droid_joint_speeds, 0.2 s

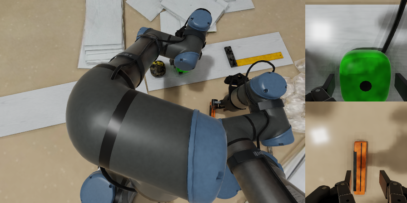R joints -86 -65 -149 -56 91 15, 254 -313 73, 0 1 -100, -21 -98 -1, 44. L joints -115 -120 -97 -52 90 -32, 511 -187 32, 0 0 -100, 11 -99 0, 87. Camera 146 8 761, 24 -2 -97, -10 -100 0

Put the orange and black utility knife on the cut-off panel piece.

[0.11, 0.14, -0.05, -0.08, 0.00, 0.13, 0.50, 0.00, 0.00, 0.00, 0.00, 0.00, 0.00, 0.00]
